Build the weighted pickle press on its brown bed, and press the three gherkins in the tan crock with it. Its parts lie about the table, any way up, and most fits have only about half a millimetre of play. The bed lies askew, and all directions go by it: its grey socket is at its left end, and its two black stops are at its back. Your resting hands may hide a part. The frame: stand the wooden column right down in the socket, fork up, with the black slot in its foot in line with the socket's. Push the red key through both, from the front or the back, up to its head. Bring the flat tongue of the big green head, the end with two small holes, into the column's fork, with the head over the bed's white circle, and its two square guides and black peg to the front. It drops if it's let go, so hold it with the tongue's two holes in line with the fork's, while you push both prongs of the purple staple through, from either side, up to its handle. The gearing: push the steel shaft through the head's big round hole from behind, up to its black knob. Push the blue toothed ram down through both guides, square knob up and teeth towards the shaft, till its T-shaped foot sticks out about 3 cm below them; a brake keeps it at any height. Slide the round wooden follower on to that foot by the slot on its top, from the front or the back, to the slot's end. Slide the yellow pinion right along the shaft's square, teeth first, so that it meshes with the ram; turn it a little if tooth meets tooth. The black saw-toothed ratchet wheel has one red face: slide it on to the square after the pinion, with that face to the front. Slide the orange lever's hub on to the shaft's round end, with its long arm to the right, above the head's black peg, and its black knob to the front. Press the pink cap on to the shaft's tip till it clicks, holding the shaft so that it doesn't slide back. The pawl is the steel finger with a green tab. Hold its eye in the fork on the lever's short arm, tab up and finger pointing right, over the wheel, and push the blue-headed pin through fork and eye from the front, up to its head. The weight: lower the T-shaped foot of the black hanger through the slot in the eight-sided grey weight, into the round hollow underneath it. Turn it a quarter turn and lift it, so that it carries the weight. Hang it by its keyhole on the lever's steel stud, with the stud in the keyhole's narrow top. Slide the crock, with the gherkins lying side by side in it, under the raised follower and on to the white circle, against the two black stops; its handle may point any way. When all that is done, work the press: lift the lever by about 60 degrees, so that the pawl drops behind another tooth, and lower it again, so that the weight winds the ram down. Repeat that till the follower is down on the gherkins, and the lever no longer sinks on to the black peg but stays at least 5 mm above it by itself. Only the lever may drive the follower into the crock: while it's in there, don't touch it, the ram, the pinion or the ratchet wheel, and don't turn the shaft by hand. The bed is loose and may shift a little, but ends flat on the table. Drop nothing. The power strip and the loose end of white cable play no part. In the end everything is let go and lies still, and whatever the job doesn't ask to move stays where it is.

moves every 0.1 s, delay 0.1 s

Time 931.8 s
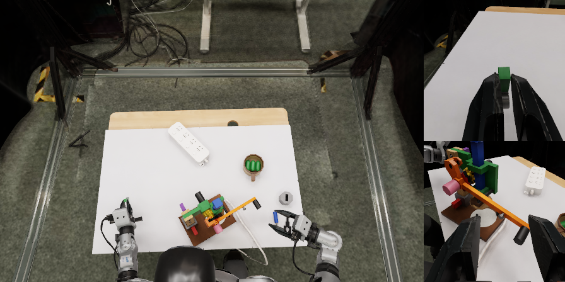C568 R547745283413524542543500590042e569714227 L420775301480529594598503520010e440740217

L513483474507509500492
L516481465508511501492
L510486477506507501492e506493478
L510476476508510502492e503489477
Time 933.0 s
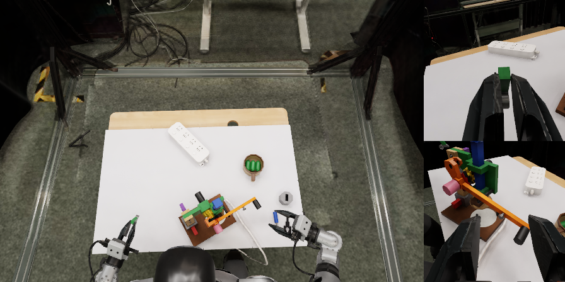C568 R547745283413524542544500590042e569714227 L438747280537511592592511462010e432723198

L534475497500517498492
L531482497499513498492e497496499
L533486497498512498492e499499500
L536489498498511498492
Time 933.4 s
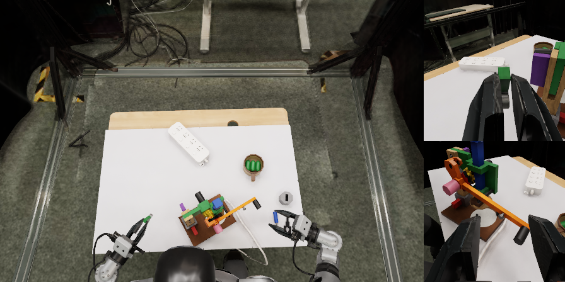C568 R547745283413524542544500590042e569714227 L450739280555509583583509445010e428721198

L540490497498513499492
L527494497498508499492
L527495497498508499492
L532495498498508499492
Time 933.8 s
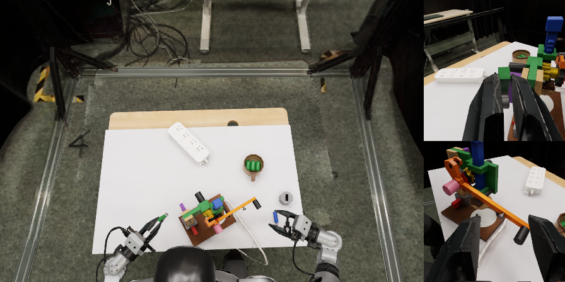C568 R547745283413524542544500590042e569714227 L461736280565509576575508435010e427722201

L540494497498511499492
L528497497498507499492
L528499497497506499492
L533498498497507499492
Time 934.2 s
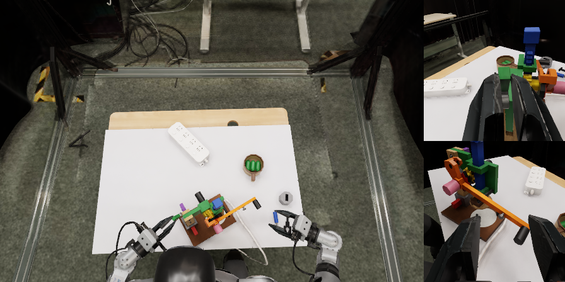C568 R547745283413524542544500590042e569714227 L472735281573509568568508427010e425725206

L542497497497509498492
L529500496497507499492
L528502496496506499492
L528501498497506499492
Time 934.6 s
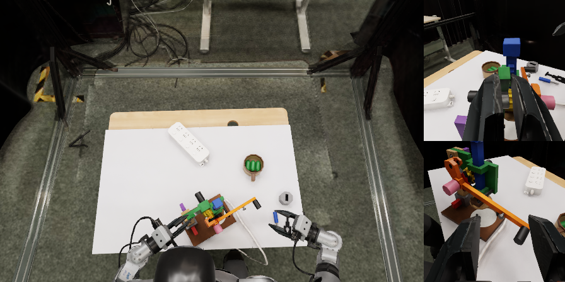C568 R547745283413524542544500590042e569714227 L484733281579509561560507421010e426730212

L531499498497506498492
L527501497497505498492
L520501497497504499492
L515503497498503499492
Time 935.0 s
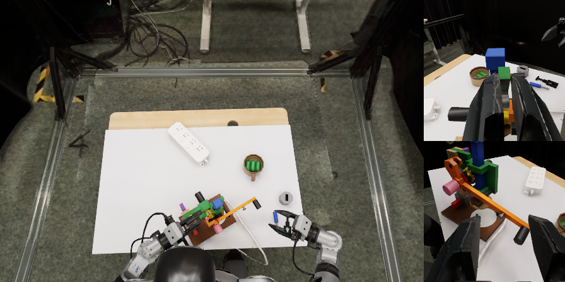C568 R547745283413524542544500590042e569714227 L494733282583508555555506416010e428734218

L512506498498502499492
L511506499
L509505500499501499492
L508503500
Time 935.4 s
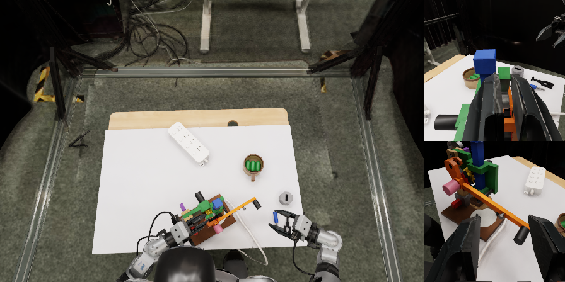C568 R547745283413524542544500590042e569714227 L497735282584509553553505415010e430736221

L508503500499501498492
L508503499498501498492
L507503499
L505501499
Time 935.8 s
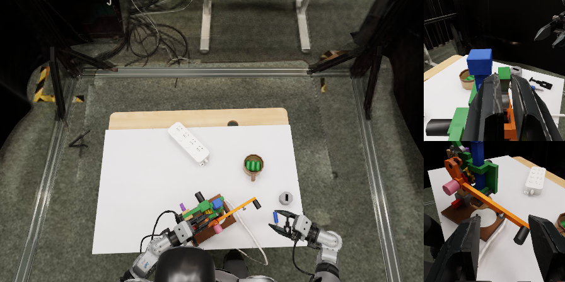C568 R547745283413524542544500590042e569714227 L500736282585509551551505414010e431737222

L503501499
hold
hold
hold
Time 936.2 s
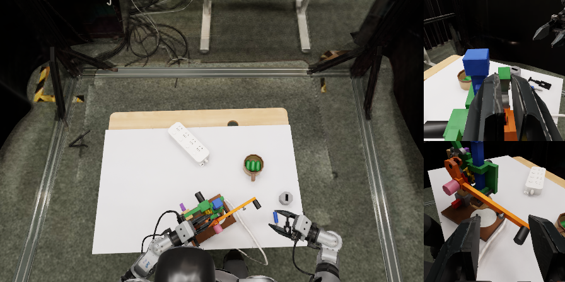C568 R547745283413524542544500590042e569714227 L500736282585509551551505414010e431737222

hold
hold
hold
hold
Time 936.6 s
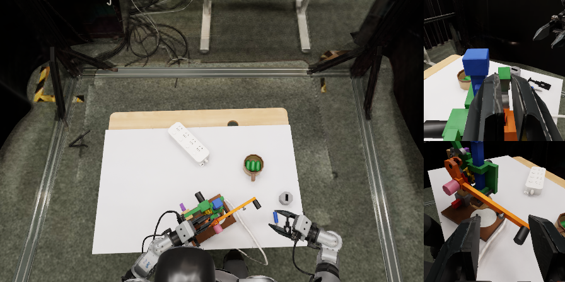C568 R547745283413524542544500590042e569714227 L500736282585509552551504414010e432737222

hold
L499500500501500501492
L498502501503499502492
L498502501
L499502501
L499502501
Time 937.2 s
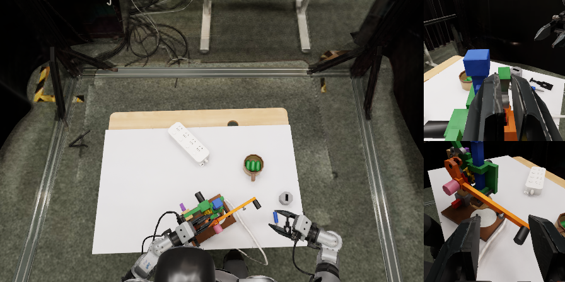C568 R547745283413524542544500590042e569714227 L500736282585508552552506415010e432737221

L499502500
hold
hold
hold
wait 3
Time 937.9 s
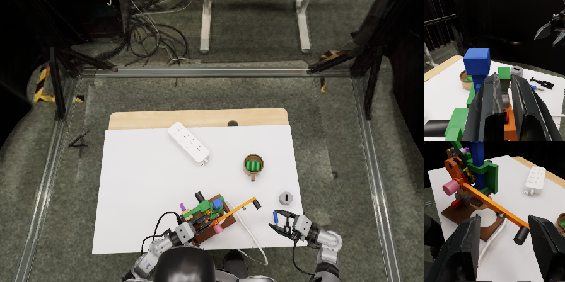C568 R547745283413524542544500590042e569714227 L500736282585509553552506415010e432737221

L500503501
L500505501
L500505500
L500502500
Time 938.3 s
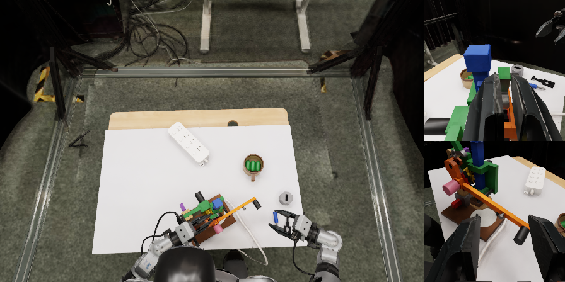C568 R547745283413524542544500590042e569714227 L500738282584509553553507415010e431737221

hold
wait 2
L500500500
L500501500
L499502500
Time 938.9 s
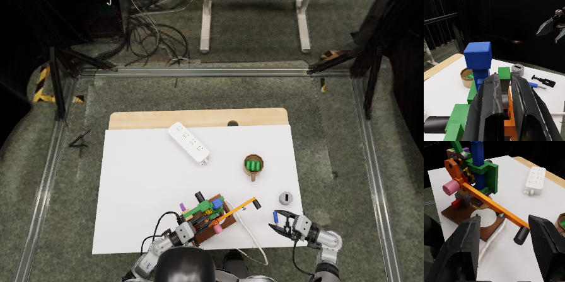C568 R547745283413524542544500590042e569714227 L500738282584509553553507415010e431737221

L499503499
L499503499
L499503500
L499506499
